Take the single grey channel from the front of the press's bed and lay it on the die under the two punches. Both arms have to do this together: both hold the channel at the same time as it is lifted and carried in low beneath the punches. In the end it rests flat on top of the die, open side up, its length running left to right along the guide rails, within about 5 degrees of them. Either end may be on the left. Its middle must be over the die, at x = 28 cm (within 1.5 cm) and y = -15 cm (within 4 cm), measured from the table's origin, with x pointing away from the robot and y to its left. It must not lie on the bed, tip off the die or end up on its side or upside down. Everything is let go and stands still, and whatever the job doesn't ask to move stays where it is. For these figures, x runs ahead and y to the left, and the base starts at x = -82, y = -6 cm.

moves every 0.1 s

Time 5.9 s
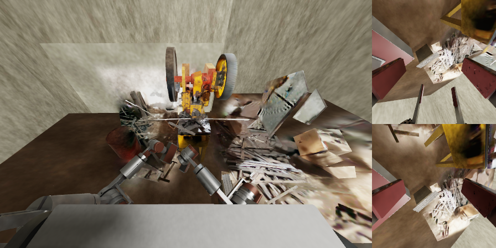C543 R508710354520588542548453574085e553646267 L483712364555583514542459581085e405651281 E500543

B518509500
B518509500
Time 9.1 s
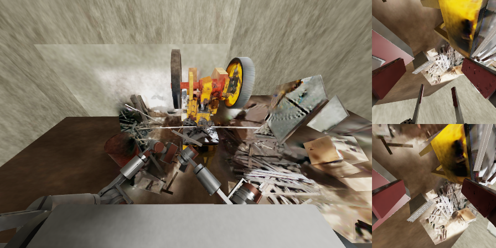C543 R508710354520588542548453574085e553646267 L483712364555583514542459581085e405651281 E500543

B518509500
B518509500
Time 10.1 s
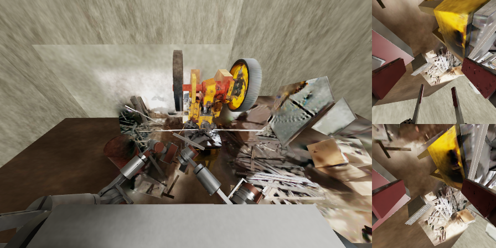C543 R508710354520588542548453574085e553646267 L483712364555583514542459581085e405651281 E500543

B519508500
B519508500
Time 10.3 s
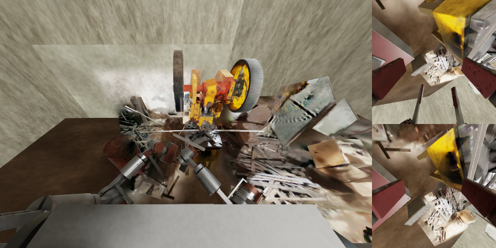C543 R508710354520588542548453574085e553646267 L483712364555583514542459581085e405651281 E500543

B518508500
B518509500
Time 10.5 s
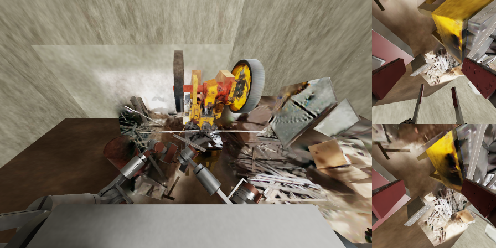C543 R508710354520588542548453574085e553646267 L483712364555583514542459581085e405651281 E500543

B518509500
B518509499
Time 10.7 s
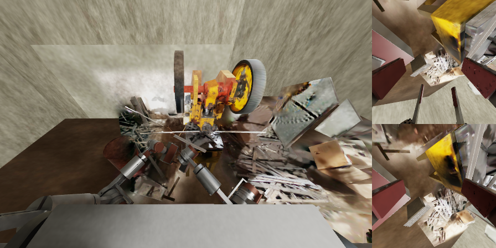C543 R508710354520588542548453574085e553646267 L483712364555583514542459581085e405651281 E500543

B519508500
B519508500
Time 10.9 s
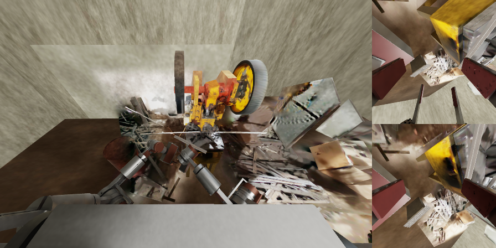C543 R508710354520588542548453574085e553646267 L483712364555583514542459581085e405651281 E500543

B519508500
B518508500
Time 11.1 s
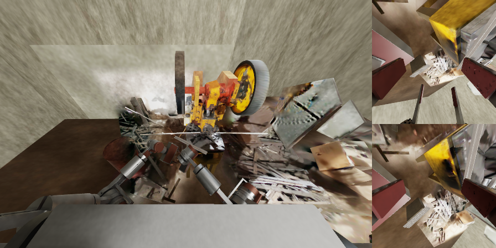C543 R508710354520588542548453574085e553646267 L483712364555583514542459581085e405651281 E500543

B518509500
B518509500
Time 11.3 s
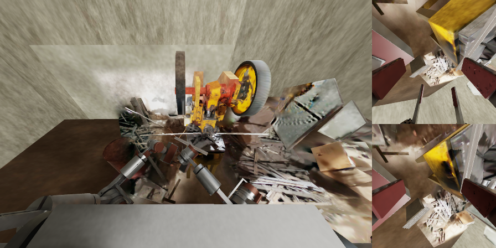C543 R508710354520588542548453574085e553646267 L483712364555583514542459581085e405651281 E500543

B518509500
B519508500
